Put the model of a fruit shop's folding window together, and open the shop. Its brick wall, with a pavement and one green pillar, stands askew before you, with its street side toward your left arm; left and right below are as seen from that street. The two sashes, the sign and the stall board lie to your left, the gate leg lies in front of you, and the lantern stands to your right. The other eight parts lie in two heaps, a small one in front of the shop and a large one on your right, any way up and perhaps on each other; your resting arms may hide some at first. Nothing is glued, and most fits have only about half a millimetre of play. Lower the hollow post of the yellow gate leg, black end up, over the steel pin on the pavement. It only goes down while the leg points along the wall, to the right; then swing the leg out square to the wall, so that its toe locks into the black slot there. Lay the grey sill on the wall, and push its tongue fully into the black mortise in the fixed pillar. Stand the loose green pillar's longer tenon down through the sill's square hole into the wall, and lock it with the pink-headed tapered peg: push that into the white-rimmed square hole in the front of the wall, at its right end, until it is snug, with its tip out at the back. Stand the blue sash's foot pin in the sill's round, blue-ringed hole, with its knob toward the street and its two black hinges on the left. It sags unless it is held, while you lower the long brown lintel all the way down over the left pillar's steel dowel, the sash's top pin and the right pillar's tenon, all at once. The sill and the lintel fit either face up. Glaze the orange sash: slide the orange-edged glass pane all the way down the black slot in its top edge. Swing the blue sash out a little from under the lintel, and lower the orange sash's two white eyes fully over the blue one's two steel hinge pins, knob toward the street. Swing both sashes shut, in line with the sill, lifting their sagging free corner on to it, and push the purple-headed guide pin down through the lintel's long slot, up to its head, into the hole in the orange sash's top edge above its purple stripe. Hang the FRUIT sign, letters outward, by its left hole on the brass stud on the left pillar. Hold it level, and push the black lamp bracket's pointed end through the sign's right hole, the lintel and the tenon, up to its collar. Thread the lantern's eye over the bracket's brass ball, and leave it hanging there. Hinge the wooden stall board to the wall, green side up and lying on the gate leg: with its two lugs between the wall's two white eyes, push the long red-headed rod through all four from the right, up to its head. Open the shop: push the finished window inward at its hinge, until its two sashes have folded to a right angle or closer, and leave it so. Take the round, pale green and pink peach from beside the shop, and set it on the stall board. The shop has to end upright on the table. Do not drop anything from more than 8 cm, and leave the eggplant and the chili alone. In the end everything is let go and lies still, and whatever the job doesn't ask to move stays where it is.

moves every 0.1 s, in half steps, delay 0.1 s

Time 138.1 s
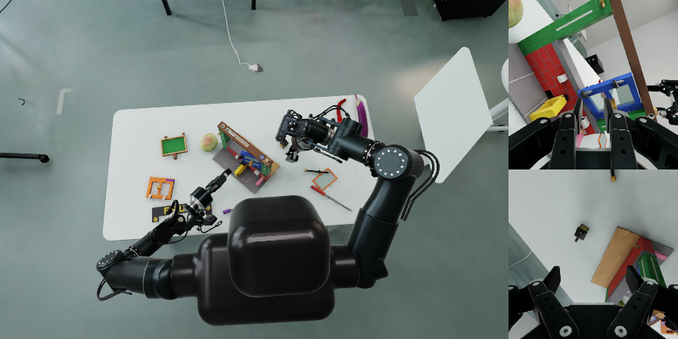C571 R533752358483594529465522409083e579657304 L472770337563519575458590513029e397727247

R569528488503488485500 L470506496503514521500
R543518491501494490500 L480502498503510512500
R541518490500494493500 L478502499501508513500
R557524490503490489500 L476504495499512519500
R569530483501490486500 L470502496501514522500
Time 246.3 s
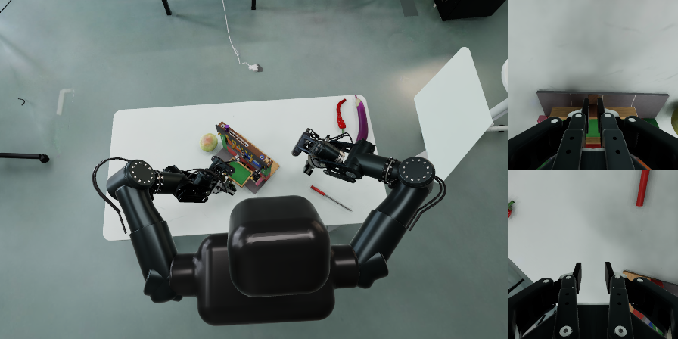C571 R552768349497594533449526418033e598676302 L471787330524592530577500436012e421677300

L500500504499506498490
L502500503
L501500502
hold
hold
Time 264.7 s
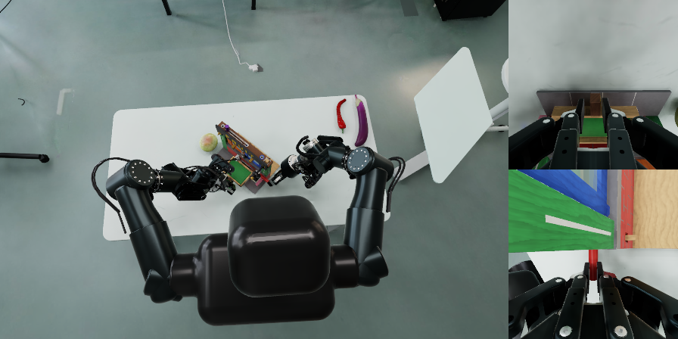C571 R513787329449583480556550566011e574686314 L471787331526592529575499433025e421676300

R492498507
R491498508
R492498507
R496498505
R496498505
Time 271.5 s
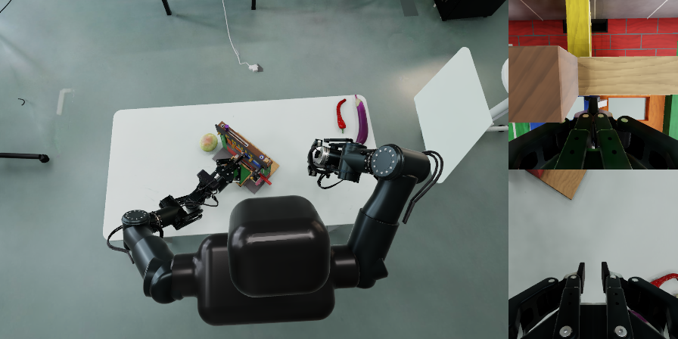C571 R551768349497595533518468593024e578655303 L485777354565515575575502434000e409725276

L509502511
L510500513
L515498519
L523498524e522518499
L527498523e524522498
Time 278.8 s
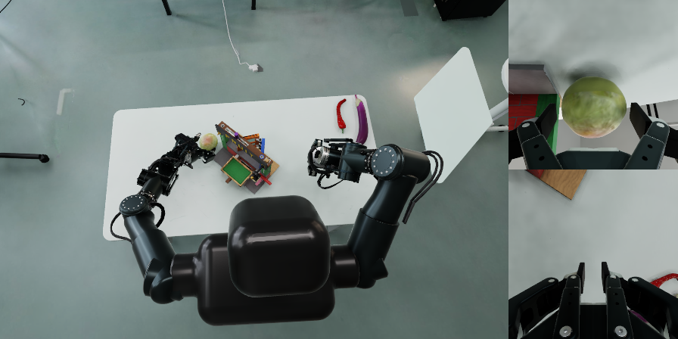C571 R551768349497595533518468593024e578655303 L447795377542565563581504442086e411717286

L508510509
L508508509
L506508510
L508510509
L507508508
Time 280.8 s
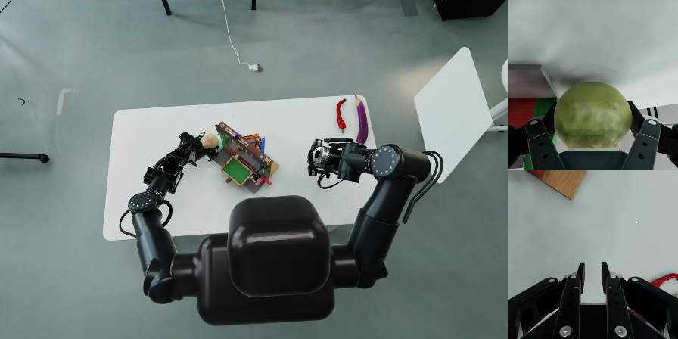C571 R551768349497595533518468593024e578655303 L450796378541566563582504443077e414718288

L523440448
L534450443
L536458447
L537464448
L540466449
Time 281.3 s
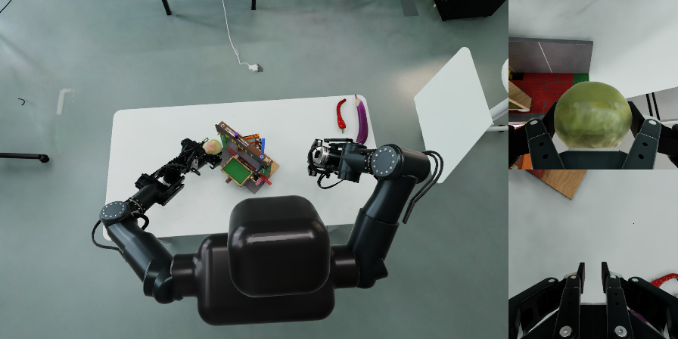C571 R551768349497595533518468593024e578655303 L455785367541566564582505443077e401711280

L542470448
L543472447
L546478448
L548484447
L545488453
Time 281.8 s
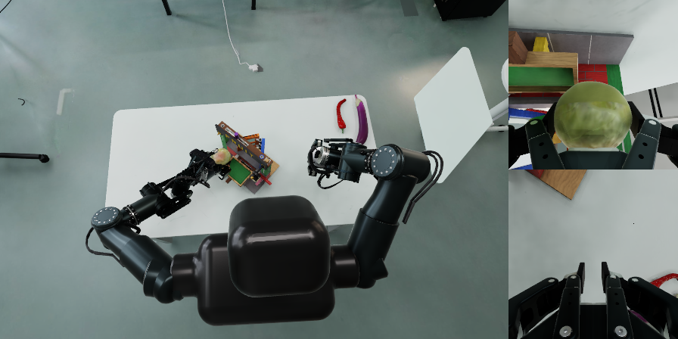C571 R551768349497595533518468593024e578655303 L467777353540566564582505443077e397710275

L543494459
L545500465
L542504469
L536506482
L531508489
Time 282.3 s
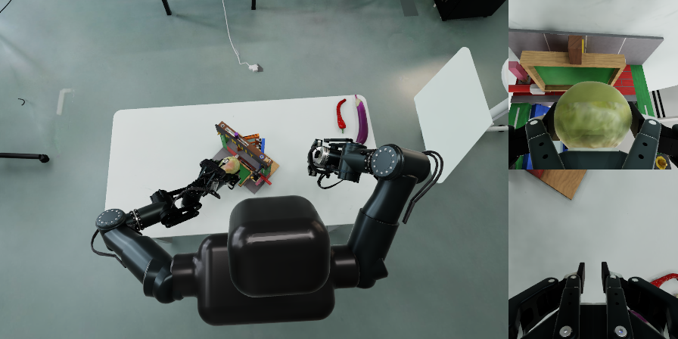C571 R551768349497595533518468593024e578655303 L475777344540566564582505443077e398714275

L527508494
L517506497
L513506502
L511506507e511520496
L512508509e512522497
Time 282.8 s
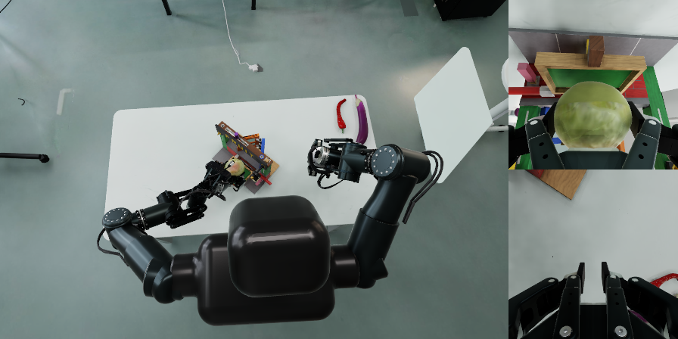C571 R551768349497595533518468593024e578655303 L480779343541566563582505443077e401716276

L514508508
L513508506
L510502506
L506498503
L505496501
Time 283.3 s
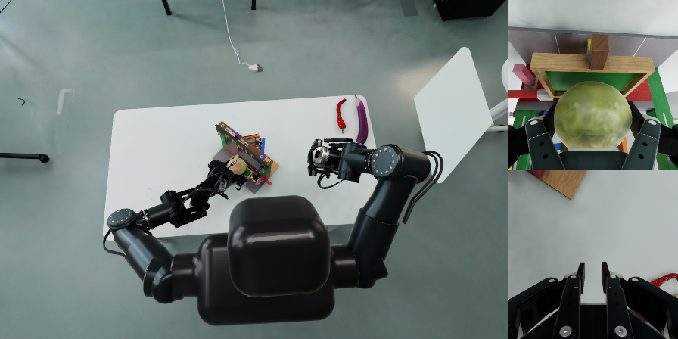C571 R551768349497595533518468593024e578655303 L481781345541566563582504443077e403719276

L505498501
L505498501
L505498501
hold
hold
hold
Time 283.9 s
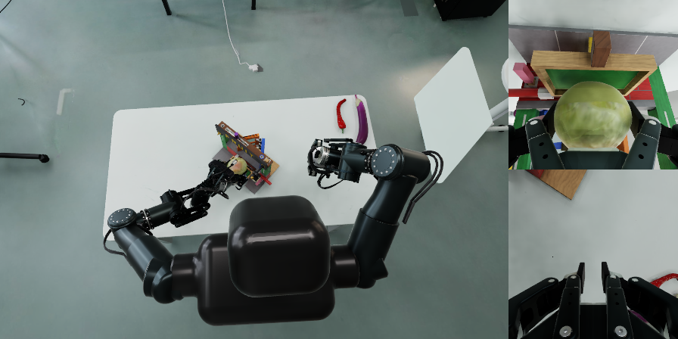C571 R551768349497595533518468593024e578655303 L482781345541565563582504442077e403719276

hold
L500502500
L500506500
L499510498
L499510498
L499508498
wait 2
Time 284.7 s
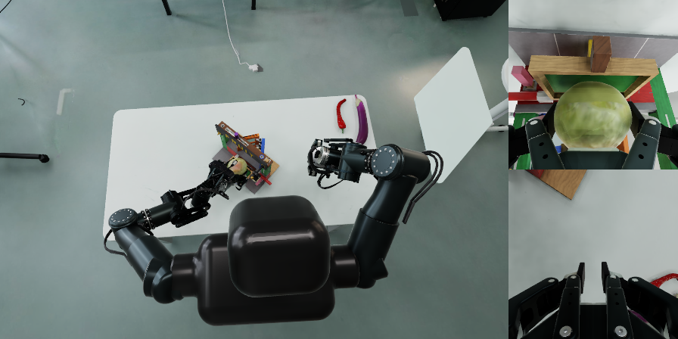C571 R551768349497595533518468593024e578655303 L482782345541565564582505442077e403720276

hold
L499502498500500500514
L499500498500500500511
L500500500500500500509
hold
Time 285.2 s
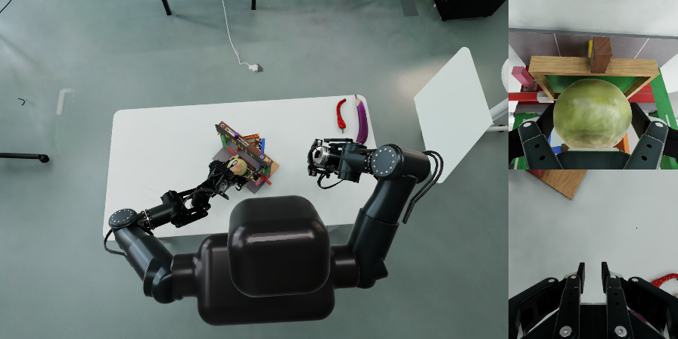C571 R551768349497595533518468593024e578655303 L482782345541565564582505442085e403720276

hold
hold
L486482480
L475462461
L460454454497500502500
L451454452495498503500
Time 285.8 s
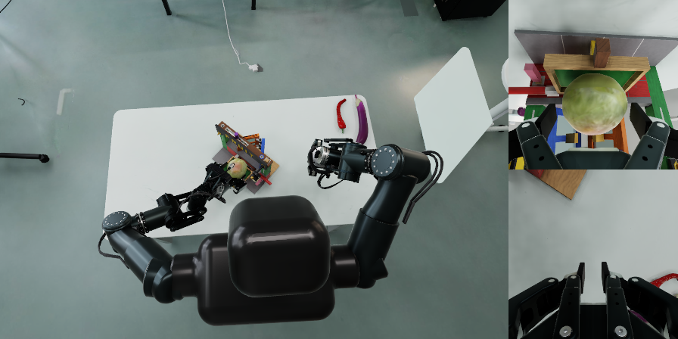C571 R551768349497595533518468593024e578655303 L479777340542565563581504442086e399717273

L441460462491496508500
L437470467485494511500
L452476484491496508500e477474476
L447484489487496510500e483476482
L435492484478492515500
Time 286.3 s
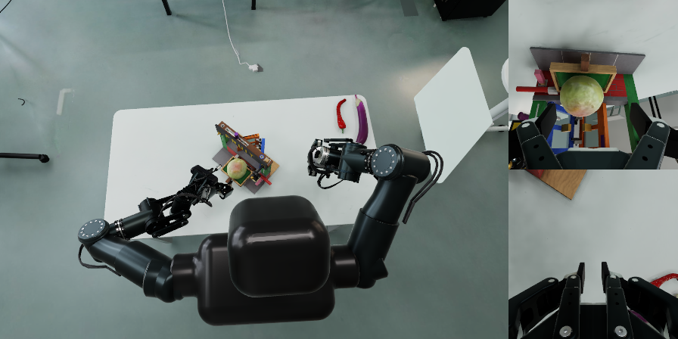C571 R551768349497595533518468593024e578655303 L466769331536574557583503444086e390707267

L446488494485494513500
L447488496486494515500
L438492489480494518500
L452490500490496515500
L459494501493496516500e498460517
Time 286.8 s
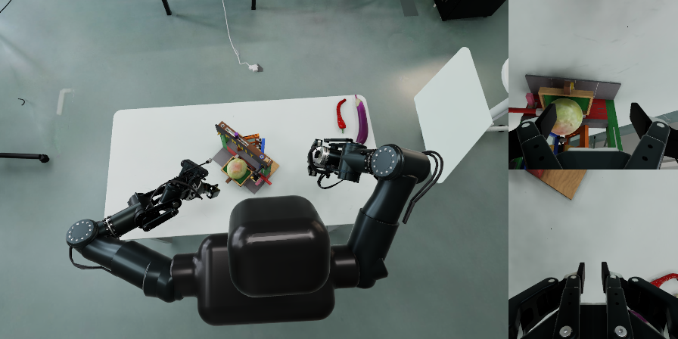C571 R551768349497595533518468593024e578655303 L452768327522587544585505448086e388699267

L458500492489494518500e502450524
L458494499492496518500
L471492503495498512500
L477494504497498511500e512436528
L478498501496496514500e519430533
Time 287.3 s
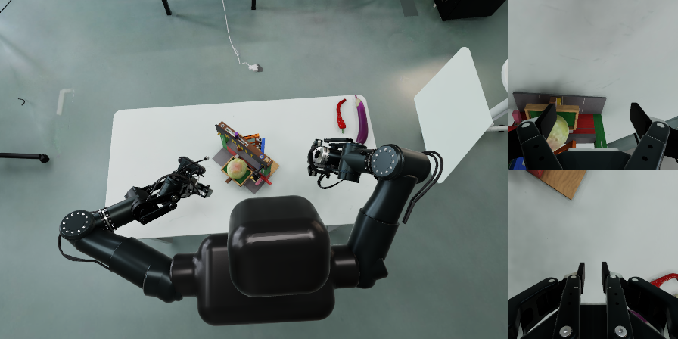C571 R551768349497595533518468593024e578655303 L444768325510593536586510449086e389689271

L478492506499498514500
L484492505500500512500
L485496502499500510500
L485496502498498508500
L487498501498498508500
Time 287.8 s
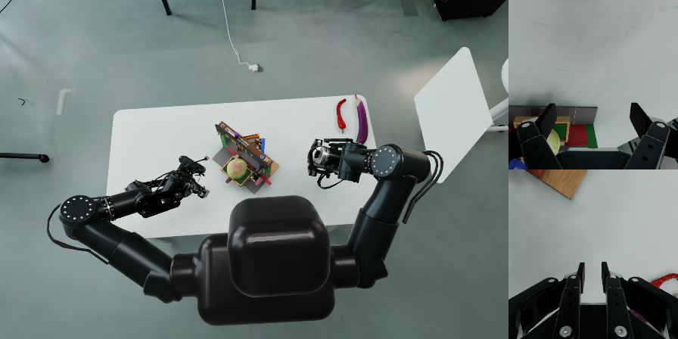C571 R551768349497595533518468593024e578655303 L440768324500594533585517451086e393677277

L493498504
L499498505
hold
hold
hold
R500500500500500500540
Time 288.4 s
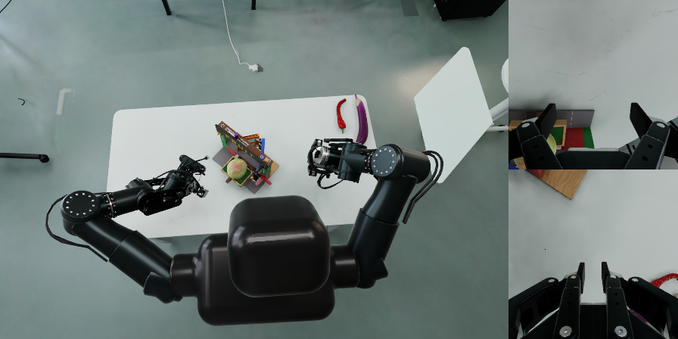C571 R551768349497595533518468593024e578655303 L438768324497594533585519451086e395673279

R500500500500500500540
R500500500500500500540
R500500500500500500532
R500500500500500500520
R500500500500500500509
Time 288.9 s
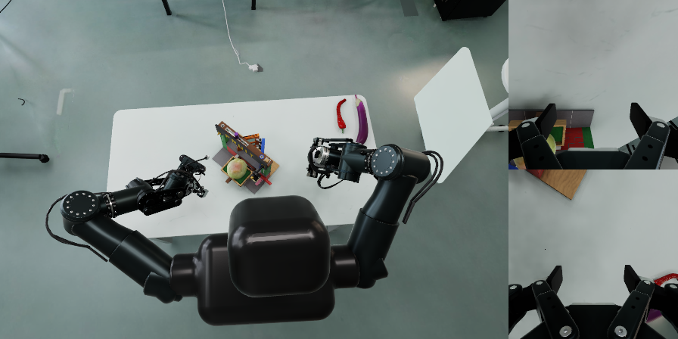C571 R551768349497595533518468593078e578655303 L438768324497594533585520451086e395673279

hold
hold
hold
hold
hold
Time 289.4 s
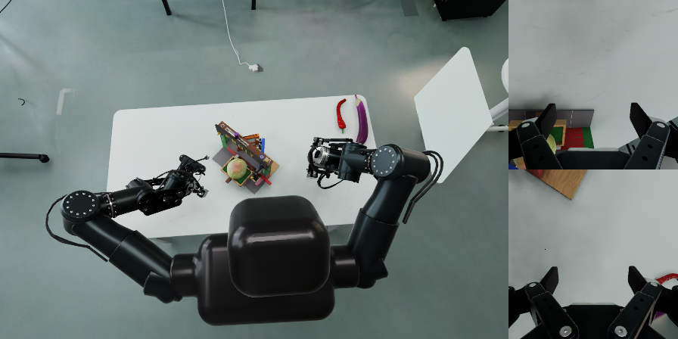C571 R551768349497595533518468593087e578655303 L438768324497594533585520451086e395673279

hold
hold
hold
hold
hold
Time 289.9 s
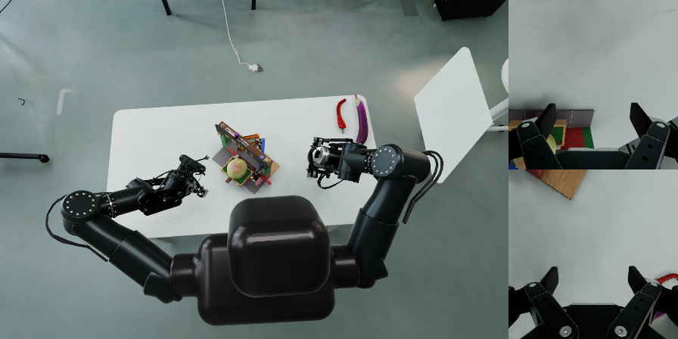C571 R551768349497595533518468593087e578655303 L438768324497594533585520451086e395673279

hold
hold
hold
hold
hold
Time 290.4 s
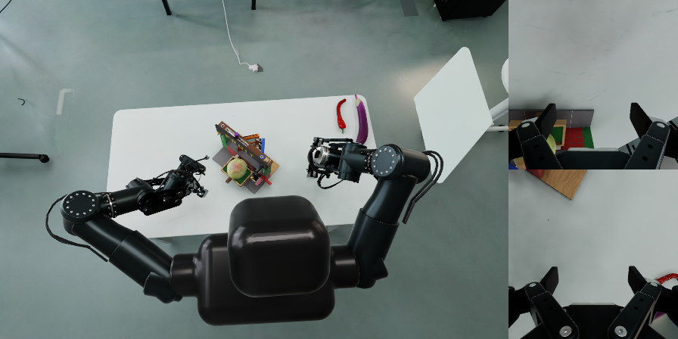C571 R551768349497595533518468593087e578655303 L438768324497594533585520451086e395673279

done
